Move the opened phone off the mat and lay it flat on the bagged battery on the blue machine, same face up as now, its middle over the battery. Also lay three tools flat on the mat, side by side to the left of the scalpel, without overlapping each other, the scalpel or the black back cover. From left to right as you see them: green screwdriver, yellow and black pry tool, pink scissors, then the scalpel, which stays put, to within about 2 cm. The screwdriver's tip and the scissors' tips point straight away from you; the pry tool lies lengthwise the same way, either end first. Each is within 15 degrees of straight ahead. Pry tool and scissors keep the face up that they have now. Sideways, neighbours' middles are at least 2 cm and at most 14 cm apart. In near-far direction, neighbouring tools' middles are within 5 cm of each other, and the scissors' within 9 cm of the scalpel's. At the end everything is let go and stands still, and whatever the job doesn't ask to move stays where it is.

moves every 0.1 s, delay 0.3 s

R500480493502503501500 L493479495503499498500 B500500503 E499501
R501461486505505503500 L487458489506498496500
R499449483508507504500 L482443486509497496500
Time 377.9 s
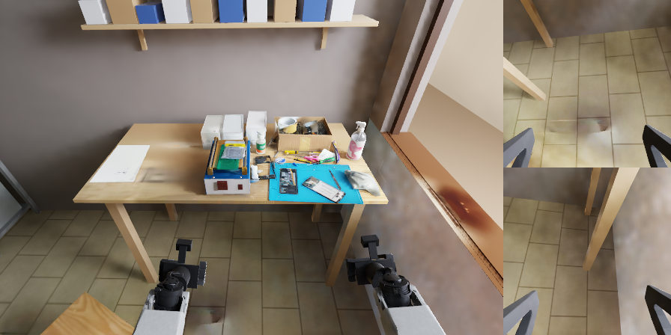C538 R586689361508562578599485502089e577659209 L443691361494563578599513497089e450659209 E500538

R497453480507507504500 L485448484508498496500
R496454480506506505500 L487451483508499495500
R498454481506506505500 L487450484508498495500
R501452482507507504500 L485449485508498496500
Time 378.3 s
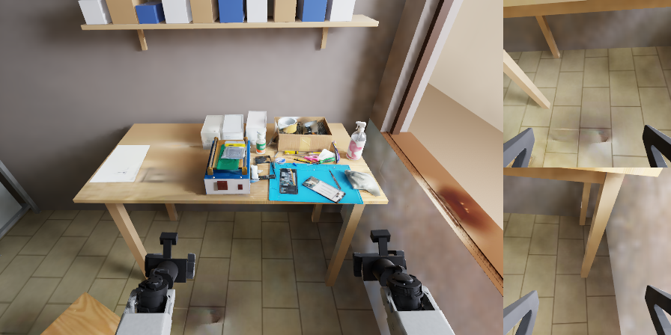C538 R587671355513556582599488493089e572659204 L436672357493555583600508503089e449659204 E500538

R500452481507507504500 L487449485508498495500
R498464485505505504500e492499492 L494469491505499497500
R499478490503504503500e501499495 L501490496e495499496
R503487494 L506503499e493499497
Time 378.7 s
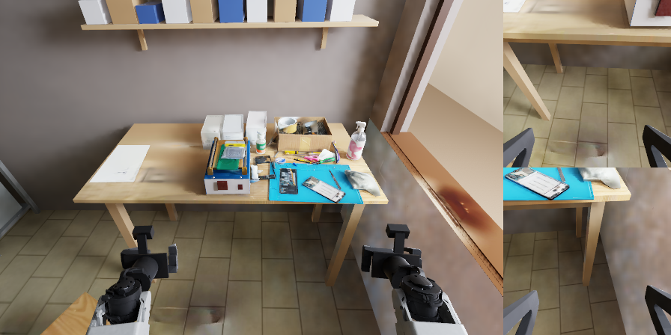C538 R587652348517549585598495483089e565659200 L429651351494545589600500507089e449658200 E500538

R502489495501501500500 L502502499
R500489496502501501500 L498500499
R500491497
R500493497501502501500e509500498
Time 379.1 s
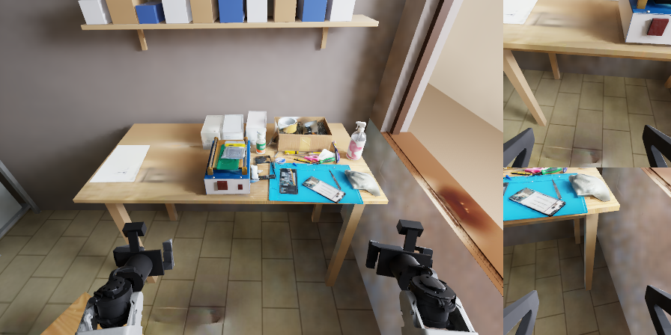C538 R587645345519548586598498480089e564659198 L429648350495544590600498506089e449658199 E500538

R501493497e511500497
R502492497
R500493497501501500500 Le492499499
R500496498 Le492499499
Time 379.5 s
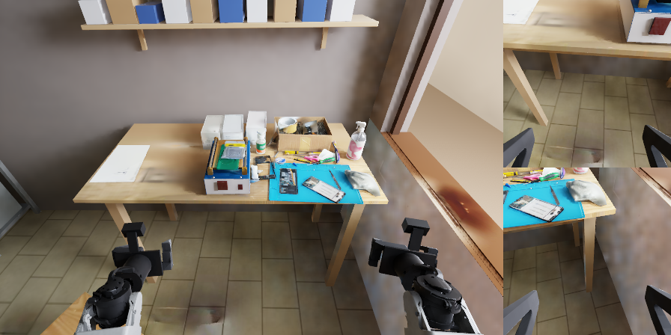C538 R588642344521547586597500477089e564659198 L429649350495544590600499507089e448658199 E500538

Re504500498
Re506500498
hold
hold
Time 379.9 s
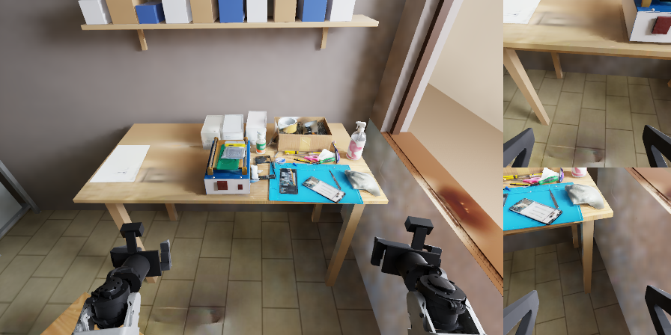C538 R588641343522546586597500476089e566659197 L428649350494544590600500507089e446658198 E500538

hold
B505501500
B510502499
B515502500
B518503500
B519504500
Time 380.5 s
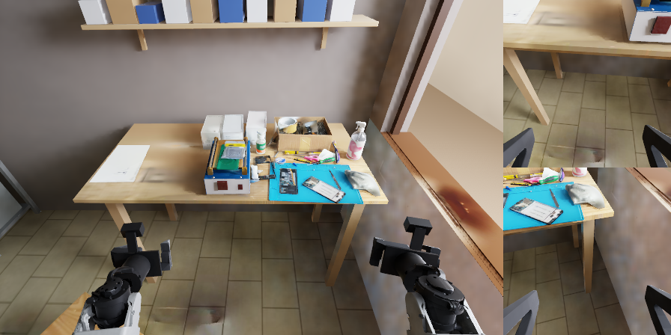C538 R587641343521546586597499476089e567659198 L428649351494544590600499507089e446658199 E500538

B520504500
B520504500
B520504500
B520504500
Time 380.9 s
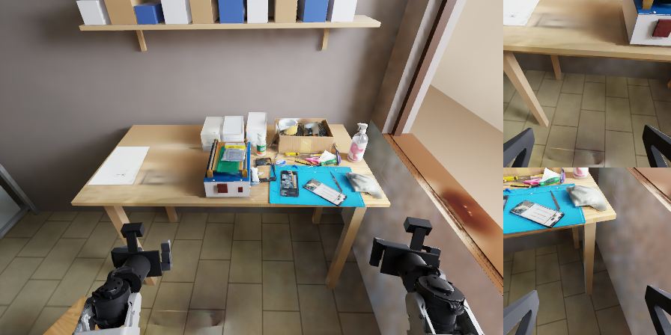C538 R587636345522546586597499476089e566654200 L429644354495544590600499506089e445653202 E500538

B519504500
B519504500
B519504500
B520504500
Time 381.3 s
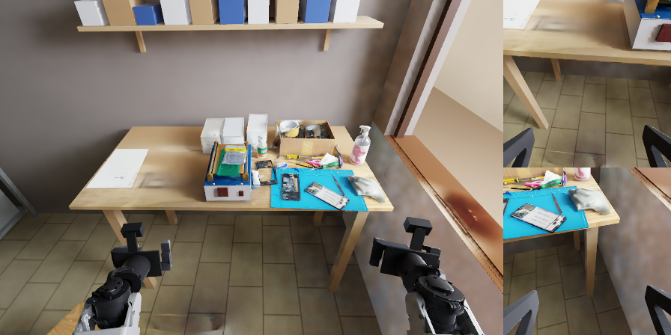C539 R589635349520546586598499478089e571653203 L430643354493544589600499509089e450652202 E500538

B520504500
B520504500
B520504500
B520504500
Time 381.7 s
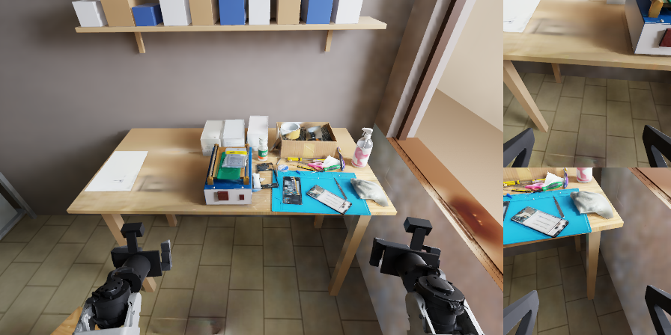C539 R591640342522546586597499476089e570658196 L432648350495544590600499506089e449657198 E500538

B519504500
B519505500
B519505500
B519504500
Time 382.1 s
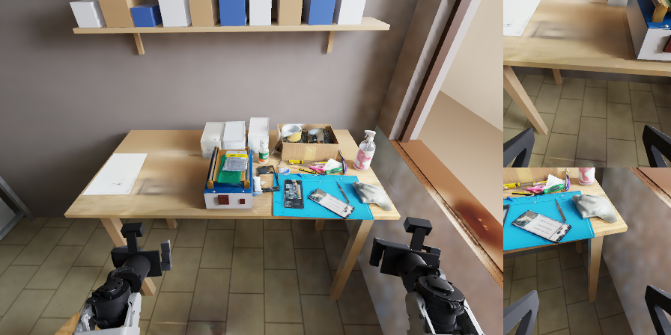C539 R586637346521546586597499476089e566655200 L427645354494544590600499507089e444654202 E500538

B520504500
B520504500
B520504500
B520504500
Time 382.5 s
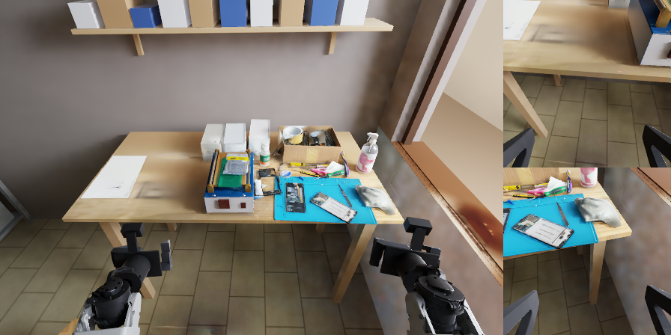C538 R588643349521546586597499476089e568660203 L430651356494544590600499507089e447660204 E500538

B520504500
B520504500
B520504500
B519504500
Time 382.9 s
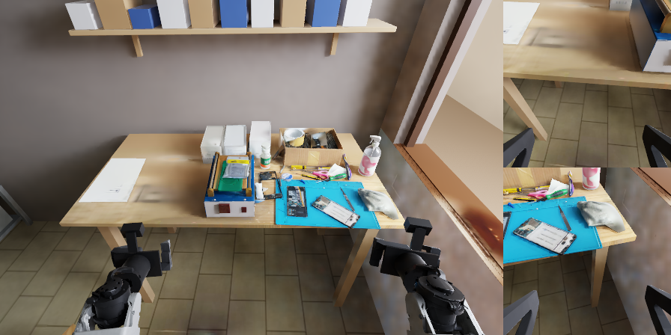C540 R588641343521546586597499476089e568659197 L429649350494544590600499507089e447658198 E500538

B519504500
B519504500
B520504500
B520504500
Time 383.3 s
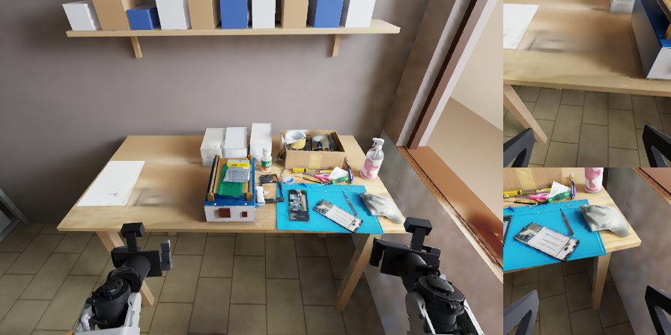C539 R586638349521546586597499477089e566656203 L427646356494544590600499507089e445656204 E500538

B520505500
B520505500
B520505500
B519504500
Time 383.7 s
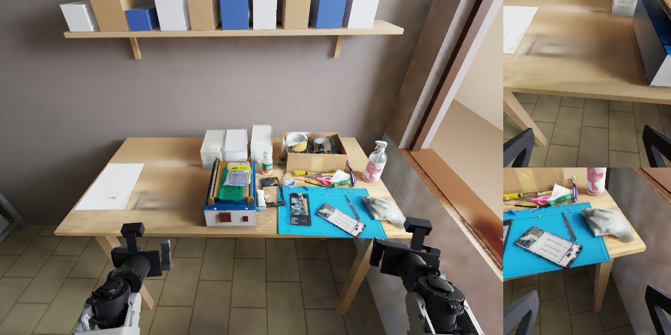C538 R586639345521546586597499476089e566657199 L427647352494544590600499507089e444656200 E500538

B519504500
B519504500
B520504500
B520504500
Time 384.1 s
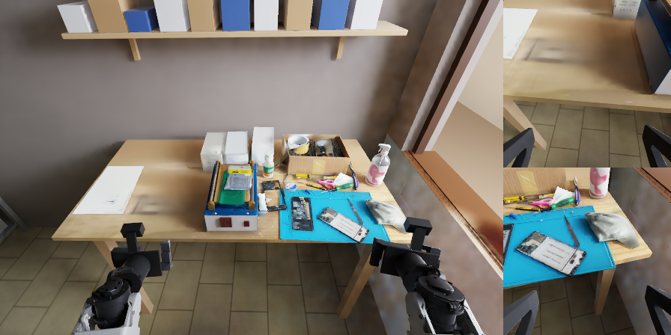C538 R589639345522546586597499476089e569657199 L431647353495544590600499506089e447656201 E500538

B520504500
B520504500
B520504500
B520504500
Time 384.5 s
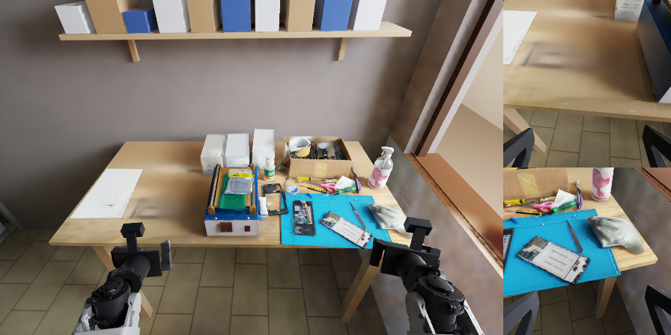C539 R590642346522546586597499475089e569660200 L431650355495544590600499506089e447659203 E500538

B520504500
B519504500
B519504500
B519504500
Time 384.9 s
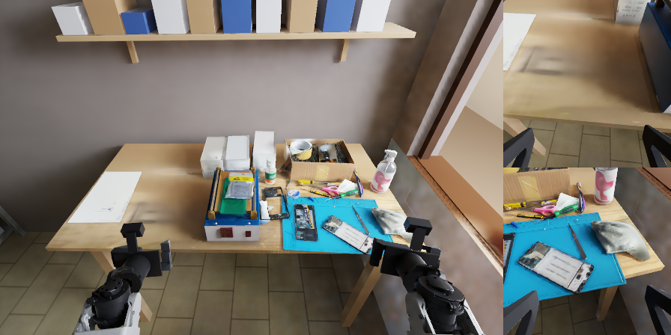C538 R590638346521546586597499476089e569655200 L431646353494544590600499507089e448655202 E500538

B519504500
B520504500
B520504500
B520504500
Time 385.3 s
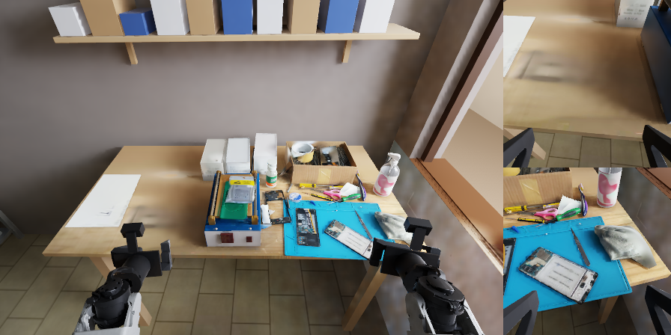C539 R587639345521546586597499476089e567656199 L428647353494544590600499507089e446656201 E500538

B520504500
B520504500
B519504500
B519504500
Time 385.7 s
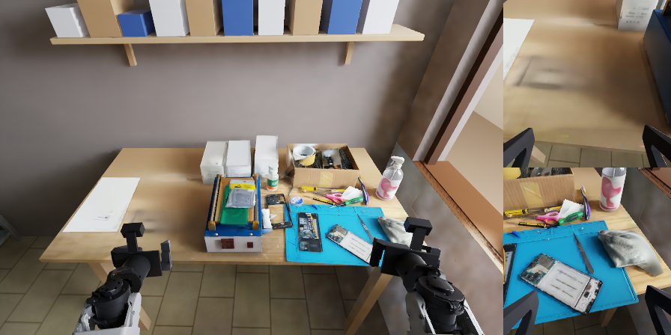C539 R590638346520546586597499477089e571656200 L431646351493544589600499508089e450655200 E500538

B519505500
B520505500
B520504500
B520504500
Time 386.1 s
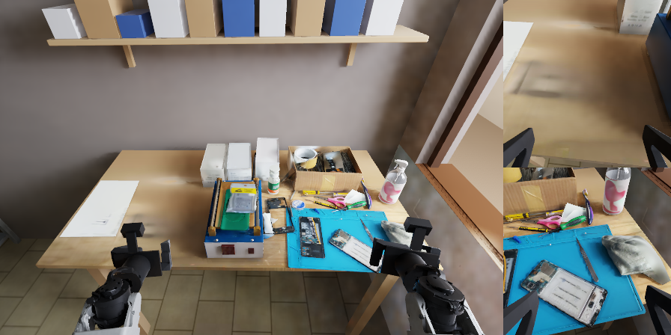C538 R587636346521546586597499477089e567654200 L428644353494544590600499507089e446654202 E500538

B520504500
B520504500
B519504500
B519504500
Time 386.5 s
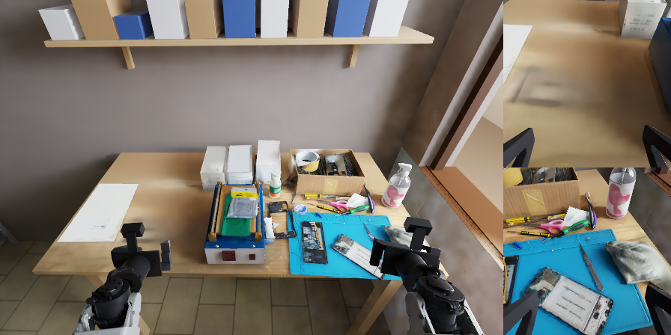C538 R587635345521546586597499476089e567653199 L428643353494544590600499507089e446653201 E500538

B519504500
B520504500
B520504500
B520504500
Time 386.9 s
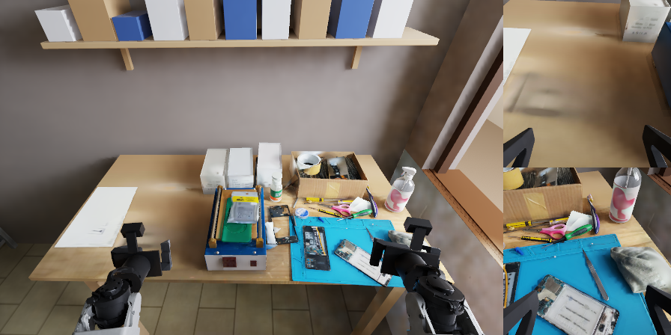C539 R592640344522546586597499475089e570658198 L433649352495544590600499506089e449658201 E500538

B520504500
B520504500
B520504500
B520504500
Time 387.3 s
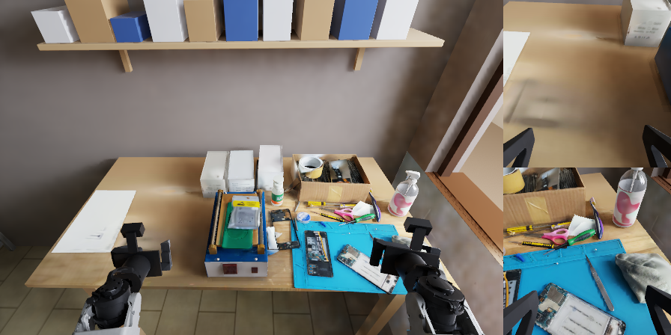C538 R590639343521546586597499476089e570657197 L431648350494544590600499507089e449657198 E500538

B519505500
B519505500
B519504500
B520504500
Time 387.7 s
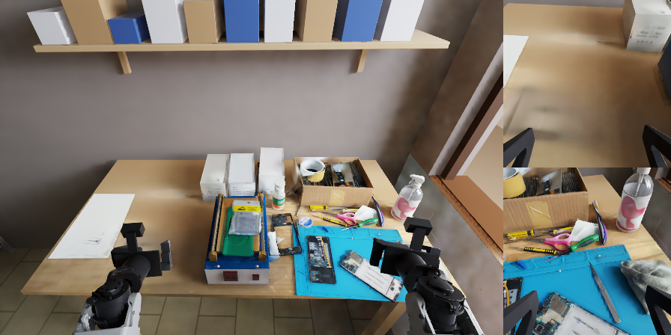C539 R588639344521546586597499476089e567656198 L429647351494544590600499507089e446656200 E500538

B520504500
B520504500
B520504500
B519504500
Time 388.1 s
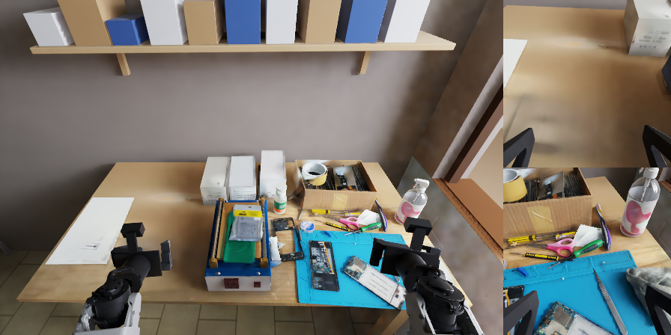C538 R588636344522546586597499476089e567654199 L429644353495544590600499506089e445654201 E500538

B519504500
B519504500
B520504500
B520504500
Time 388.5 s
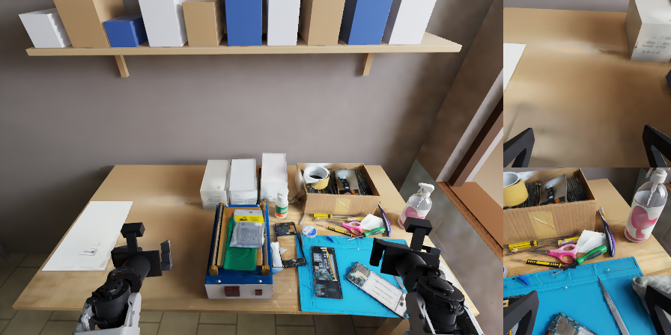C538 R589637345521546586597499476089e569655200 L430645353494544590600499507089e448654201 E500538

B520504500
B520504500
B520504500
B519504500
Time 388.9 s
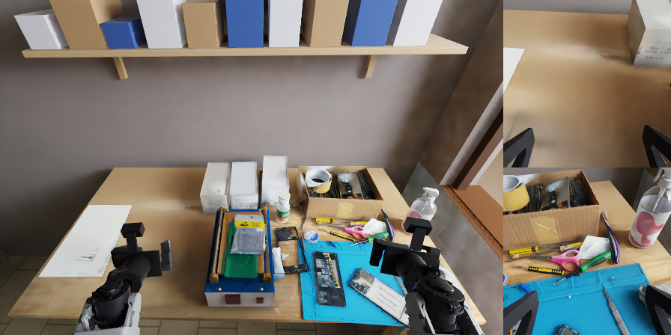C539 R586637345521546586597499476089e566655199 L428645352494544590600499507089e445654201 E500538

B519505500
B519505500
B520504500
B520504500
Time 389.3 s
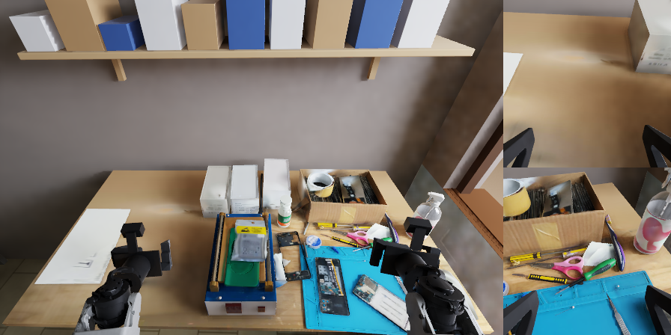C538 R589636347521546586597499477089e570654201 L430644353494544590600499507089e448653202 E500538

B520504500
B520504500
B520504500
B520504500
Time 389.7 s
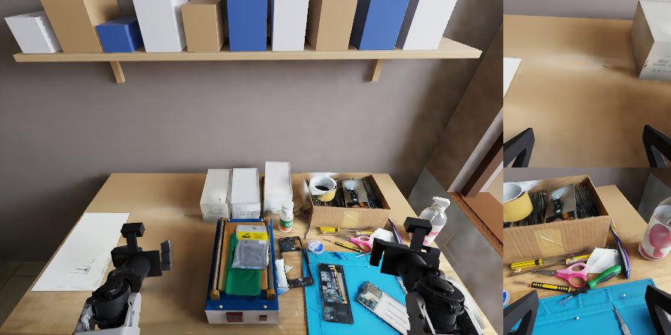C538 R589637347520546586597499477089e570654201 L430645353493544589600499508089e449654201 E500538

B520504500
B519504500
B519504500
B519504500
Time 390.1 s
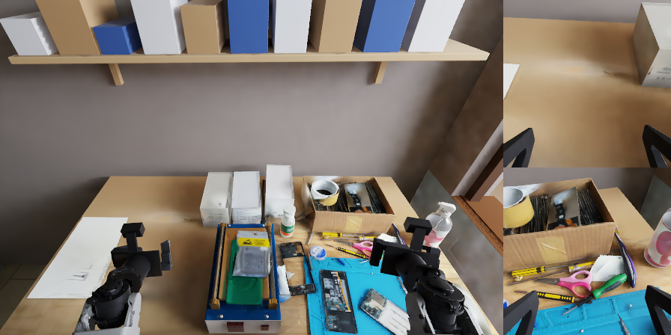C540 R589641347520546586597499478089e571658201 L430649353493544589600499508089e450658201 E500538

B519504500
B515504500
B510503500
B505502500
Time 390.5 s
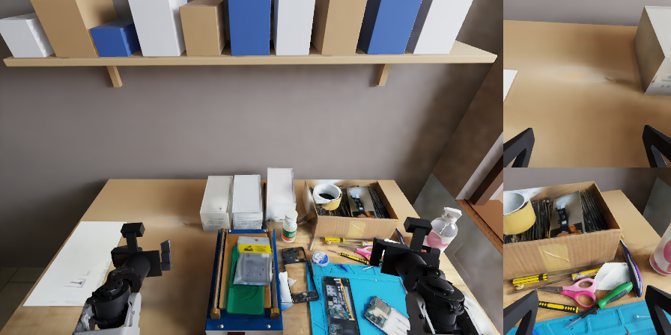C539 R589639344521546586597499476089e569657198 L430647351494544590600499507089e448656199 E500538

hold
hold
hold
E409621
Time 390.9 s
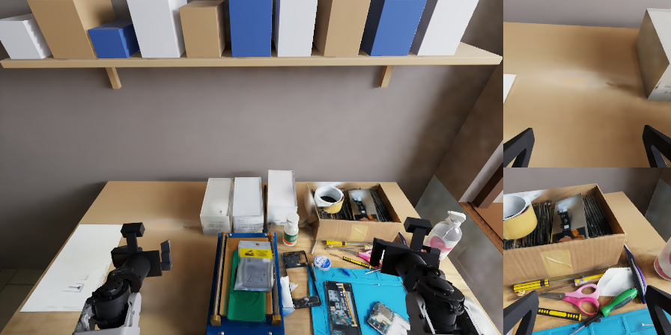C538 R593639345521546586597499477089e574657199 L434647352494544589600499507089e453656200 E498540

E409621
E447575
E492515
hold
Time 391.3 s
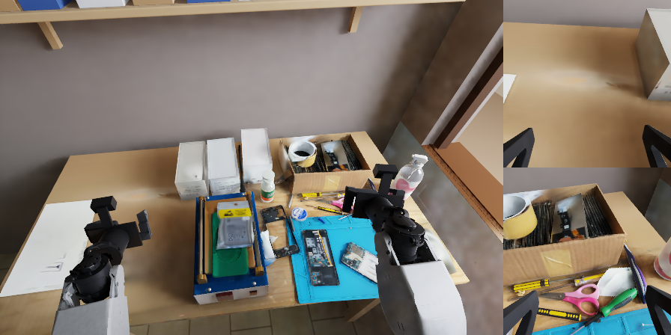C548 R575634353510546588599499489089e574652206 L416642340483544588598499520089e453651192 E491549

hold
R502500495493499500500
R505500488487499499500
R509497487485498497500
R511496484481499496500e618473562
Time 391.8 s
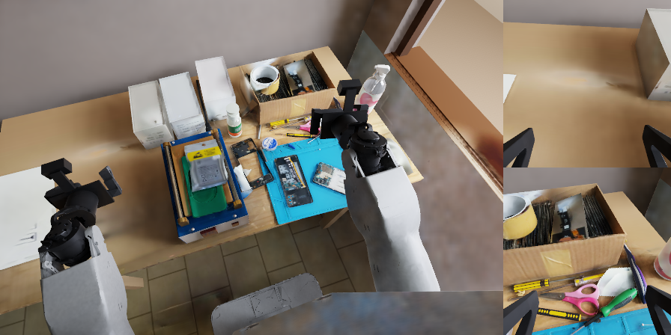C563 R550633362492550586600502508089e582650220 L397640319466544583592499539089e463649181 E482562

R510500478478497497500e607461551
R510500480479498495500e584455539
R513502477479496495500e575447527
R511503482483497495500e552450517 L501498498
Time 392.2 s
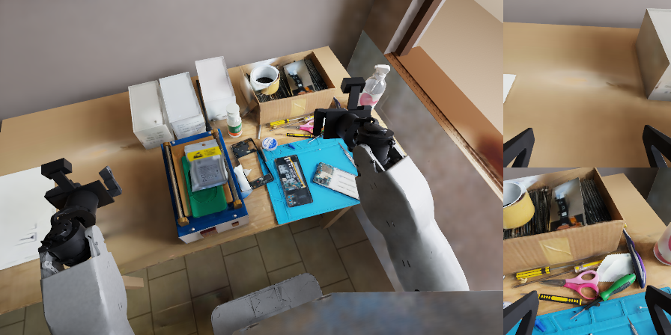C563 R551632360491558581600504508089e599645228 L397640319466543583592499539089e463647181 E482562

R509504488486499494500e529457508 L501498499
R507500492491498497500
R502496494492500499500 L500503499
R502497491493499499500 L500503499
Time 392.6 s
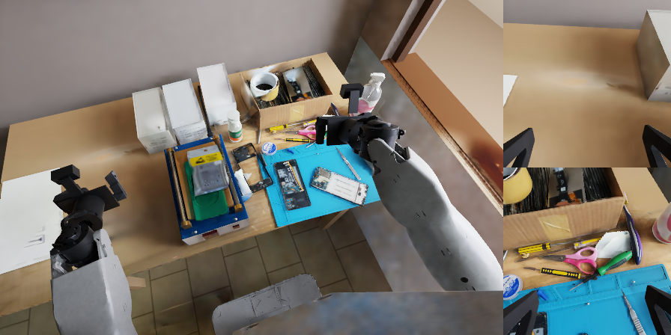C563 R554639350493572569599501510089e613640229 L397646315466544583592499538089e462646175 E482562

R503495495494501498500 L501503500
R504494495493501498500 L501504500
R501496495494500499500 L501503500
R502495494493500499500 L500503499
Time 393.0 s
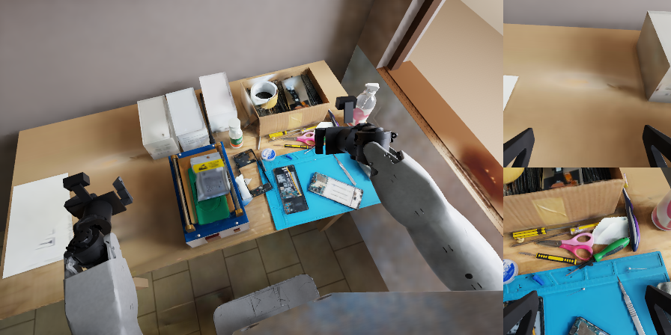C563 R560645351492578563599501511089e622636232 L402653318465544583592499539089e470643176 E482562

R502496493492500499500 L500503499
R504495492491500498500 L501504499
R504495491492499499500 L500504500
R504494495494500498500 L501504500
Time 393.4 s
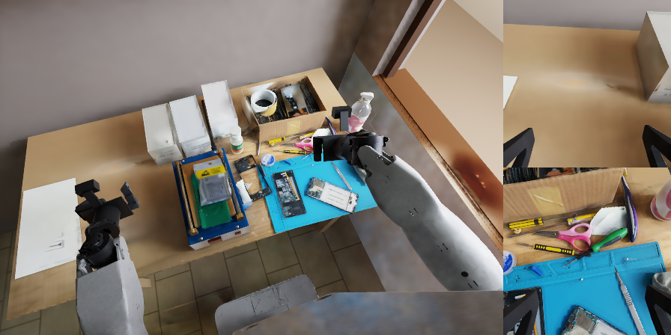C563 R561660350493583556599502510089e624640233 L403667319466544583592499539089e471647177 E482562

R502495498496501498500 L500503500
R500495499
R499497499 L500504501
L500506500
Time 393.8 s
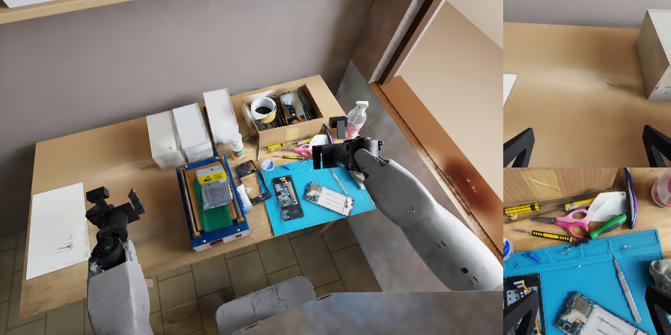C563 R550669345494587549599501511089e613640230 L390676316466545583592499539089e459648174 E482562

L500506500
L500503500
hold
hold
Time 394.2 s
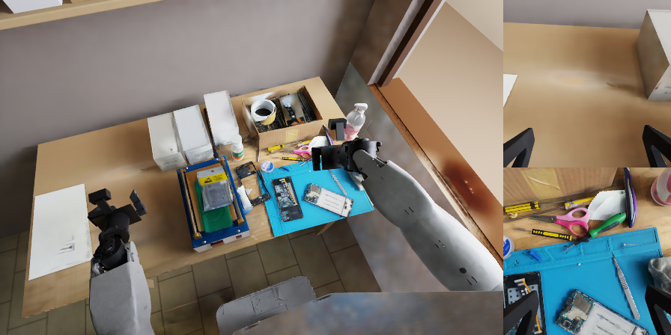C563 R557670346493587549599501511089e620641231 L398679316465544583592499539089e467649175 E482562

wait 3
R502505494498492499500
R503512487497484498500
R510516484496480495500e569456526
R515518483496479494500e571448532
